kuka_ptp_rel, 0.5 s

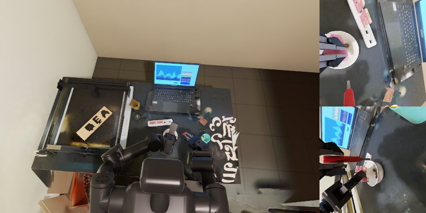R joints 16 -14 6 -140 -161 -62 -47, 386 -157 194, 61 49 -63, -64 77 -2, 16. L joints -29 14 -62 -96 83 40 69, 406 -63 100, 53 -14 -84, -27 -96 0, 10. Camera 55 17 1363, 41 1 -91, 8 -100 2

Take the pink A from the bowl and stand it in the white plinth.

R: PTP_REL {A1 -1.63, A2 -0.80, A3 -1.04, A4 -0.31, A5 -0.19, A6 -2.34, A7 -1.70}
R: GRIP(0.0)
L: PTP_REL {A1 0.27, A2 2.08, A3 -2.09, A4 -3.69, A5 2.05, A6 -2.12, A7 2.62}
L: GRIP(0.0)
